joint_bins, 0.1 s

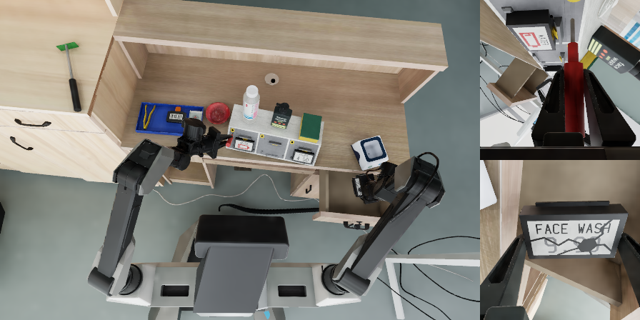R joints -30 133 -42 -27 11 51, 304 -488 0, 33 -4 -94, -93 -19 -31, 76. L joints -26 140 -73 -35 -27 -93, 450 17 116, 41 -75 -51, 61 -19 77, 16. Camera 54 -10 1018, 33 -1 -94, 0 -100 1

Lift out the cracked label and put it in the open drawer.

129 138 125 121 128 128 85 128 128 128 128 128 128 0
